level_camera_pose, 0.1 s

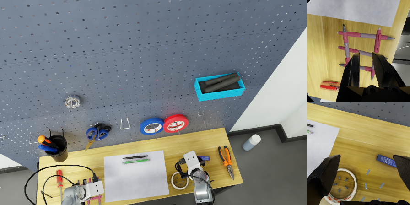R 161 1030 271, -19 71 68, 93 -9 36, 82. L -267 1061 145, 12 97 19, 27 15 -95, 20. Camera 1132, 1 87 49, 100 -1 0
R540758318481571568593491536082 L433765286512597519527515405020

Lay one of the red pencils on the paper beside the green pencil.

L429768283514598512526508404020
